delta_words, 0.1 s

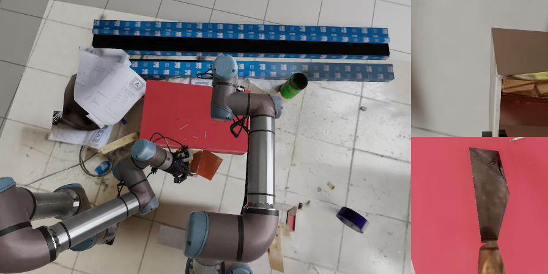R 104 969 382, 15 98 14, -94 10 32, 24. L -66 1079 38, 51 83 -24, 18 17 97, 5. Camera 1211, 0 98 18, 100 0 0

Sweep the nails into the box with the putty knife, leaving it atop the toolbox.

R left 6 down 8 away 21 tipaway 1 cw 7 tipleft 1 close 24 L right 0 close 5
